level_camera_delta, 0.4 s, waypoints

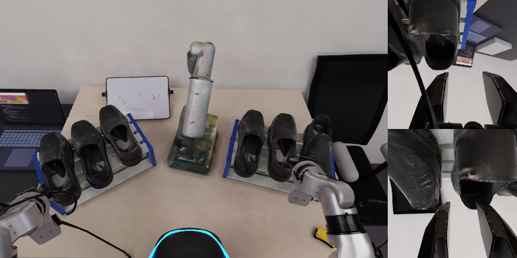R 326 598 343, 24 69 69, -96 5 28, 25. L -385 573 228, -44 68 59, -82 -5 -56, 35. Camera 837, 2 79 61, 100 -2 0

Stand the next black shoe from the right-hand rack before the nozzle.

R501510506500501500501 L500500500500500501501
